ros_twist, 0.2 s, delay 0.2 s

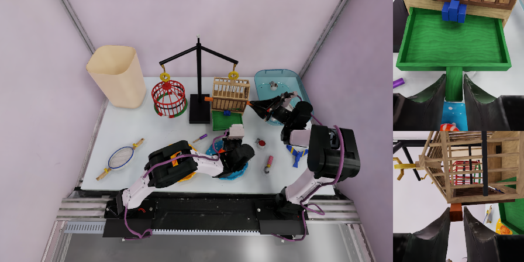R 399 -210 203, 72 70 0, 0 0 -100, 14. L 320 -112 91, 99 2 -11, 3 -100 1, 20. Camera -123 9 849, 51 3 -86, 1 -100 -3

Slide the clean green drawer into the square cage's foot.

right_twist: {linear: {x: -0.007, y: 0.011, z: 0.000}, angular: {x: 0.01, y: -0.01, z: 0.07}}
right_gripper: {position: 0.000}
left_twist: {linear: {x: 0.002, y: 0.004, z: -0.001}, angular: {x: 0.00, y: 0.00, z: 0.00}}
left_gripper: {position: 0.000}
